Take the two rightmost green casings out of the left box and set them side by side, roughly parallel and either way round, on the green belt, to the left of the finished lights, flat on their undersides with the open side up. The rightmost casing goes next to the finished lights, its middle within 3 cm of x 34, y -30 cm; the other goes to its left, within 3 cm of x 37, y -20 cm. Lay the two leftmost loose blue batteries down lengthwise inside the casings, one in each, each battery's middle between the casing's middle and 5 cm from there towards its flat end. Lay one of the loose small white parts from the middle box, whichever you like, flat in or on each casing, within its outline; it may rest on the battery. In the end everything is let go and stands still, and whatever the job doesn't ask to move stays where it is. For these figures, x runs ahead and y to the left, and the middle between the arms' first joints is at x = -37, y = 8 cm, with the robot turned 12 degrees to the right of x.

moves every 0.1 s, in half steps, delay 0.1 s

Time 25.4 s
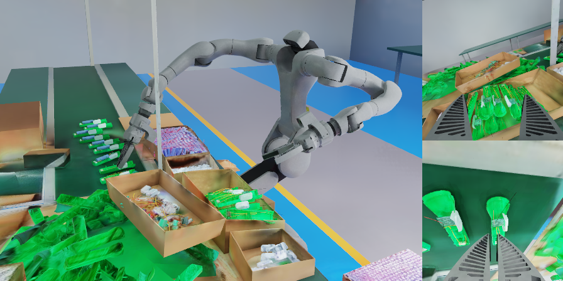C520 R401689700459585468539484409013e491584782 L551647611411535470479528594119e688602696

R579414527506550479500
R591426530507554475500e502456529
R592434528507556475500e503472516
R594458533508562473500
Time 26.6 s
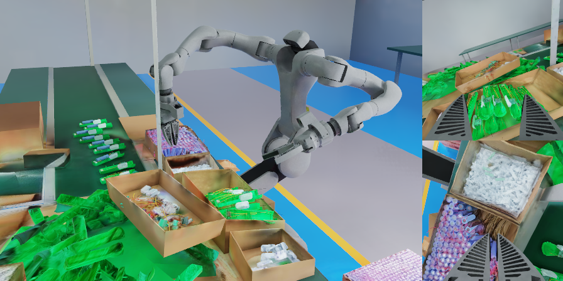C520 R463673717517598512419521445013e491571777 L551647611411535470479528594119e688602696

R574512513508542484500
R564518511505530487500e502490501
R554522509503520491500e501488503
R529510502503510497500
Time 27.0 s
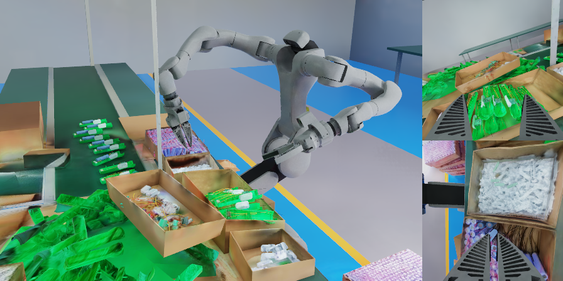C520 R477677720530595510411531466013e491571777 L551647611411535470479528594119e688602696

R519504501501506498500
R509502499
R504498500e501492496
R503498497e503490492
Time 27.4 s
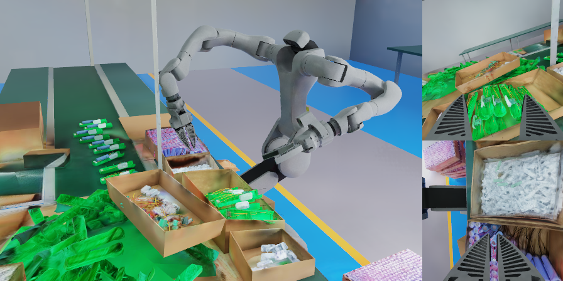C520 R479679720531594510411533469013e491570777 L551647611411535470479528594119e688602696

R497494497
R496492494
R497494497
R499494497
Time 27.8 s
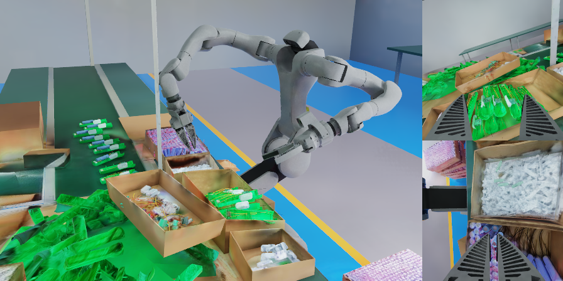C520 R479679720531595510411533469013e491569777 L551647611411535470479528594119e688602696

R499496497
hold
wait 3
R507502498
R510506495501502498500
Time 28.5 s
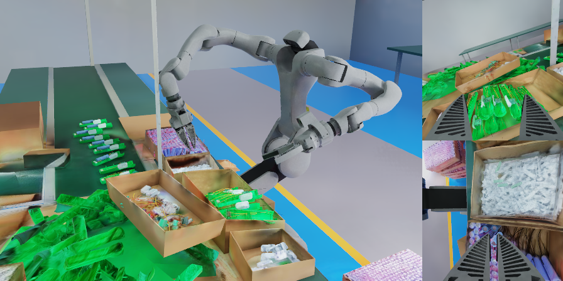C520 R479678720531595510411532469013e491569777 L551647611411535470479528594119e688602696

R518512492501500496500
R525520490
R524522494e502498484
R513520499e503494486
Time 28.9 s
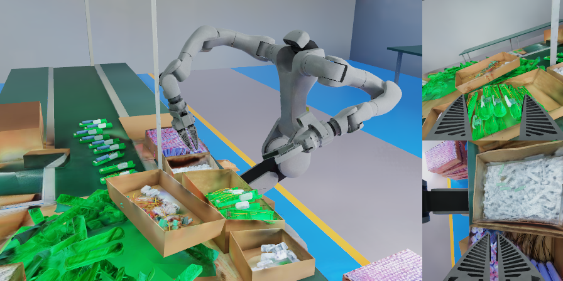C520 R484681718533594510411535470013e491570775 L551647611411535470479528594119e688602696

R498514499
R496514499
R497514501
R501516503
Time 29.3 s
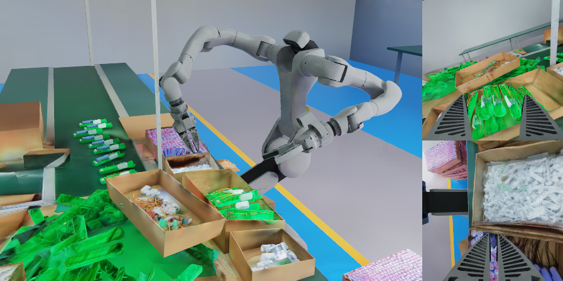C520 R483682717532594510411534469013e492569774 L551647611411535470479528594119e688602696

R500514504
R500512504e502494490
R499510504e504490489
R494504500
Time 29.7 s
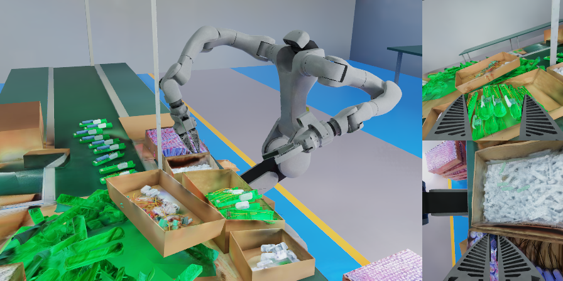C520 R484684718533594510411535470013e492569773 L551647611411535470479528594119e688602696

R492504499
R490504498
R491504501
R492506504
